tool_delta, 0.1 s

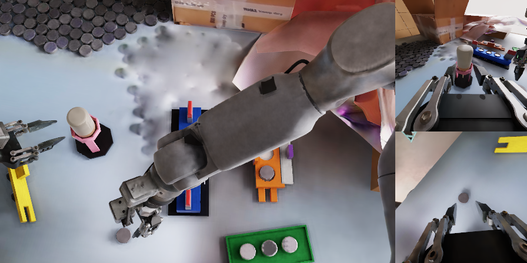R -150 950 124, -42 87 -26, -51 1 86, 49. L -306 852 313, 79 37 48, 52 -1 -85, 42. Camera 1002, 0 94 34, 100 0 0

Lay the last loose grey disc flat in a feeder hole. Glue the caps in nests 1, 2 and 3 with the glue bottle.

R500500500500500500501 L500500500500500500503
